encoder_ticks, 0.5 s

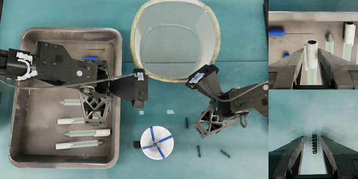R joints 5 0 52 0 38 59, -26 -223 12, -1 0 -100, 59 -81 -1, 23. L joints 1 12 18 1 59 2, 8 82 81, 0 -2 -100, -100 2 0, 17. Camera -157 -4 812, 26 0 -97, 1 -100 0
2107,2048,2638,2048,2481,2720,23,2056,2184,2249,2056,2720,2067,17

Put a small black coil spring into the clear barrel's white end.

2107,2048,2638,2049,2479,2720,0,2056,2184,2249,2056,2720,2067,0
